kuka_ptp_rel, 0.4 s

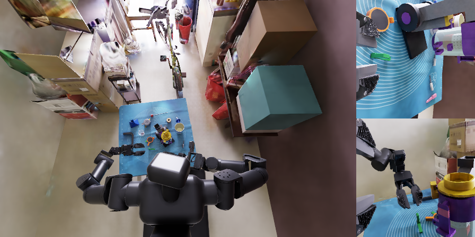R joints -32 -62 90 -137 -124 -8 -4, 204 70 261, 23 92 -33, -16 -29 -94, 62. L joints 2 55 -32 -67 23 -35 -58, 279 265 70, 14 -84 -52, -99 -16 0, 28. Camera 74 -34 1341, 35 0 -94, -2 -100 -1

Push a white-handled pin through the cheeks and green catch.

R: GRIP(63.5)
L: PTP_REL {A1 -9.24, A2 -3.90, A3 -2.88, A4 7.04, A5 -2.74, A6 -1.14, A7 -10.85}
L: GRIP(28.8)
